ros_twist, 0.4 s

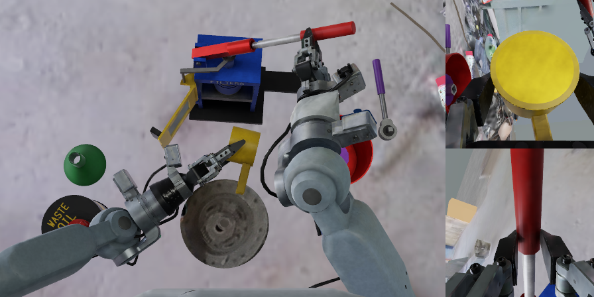R 507 -131 412, 92 -6 -40, -37 -49 -79, 22. L 339 -10 282, 56 -83 4, -6 1 100, 68. Camera 127 26 1329, 19 0 -98, 0 -100 0

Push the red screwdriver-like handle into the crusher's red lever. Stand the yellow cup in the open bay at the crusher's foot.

right_twist: {linear: {x: 0.001, y: 0.023, z: -0.016}, angular: {x: 0.00, y: 0.00, z: 0.00}}
right_gripper: {position: 0.000}
left_twist: {linear: {x: 0.000, y: 0.000, z: 0.000}, angular: {x: 0.00, y: 0.00, z: 0.00}}
left_gripper: {position: 0.027}
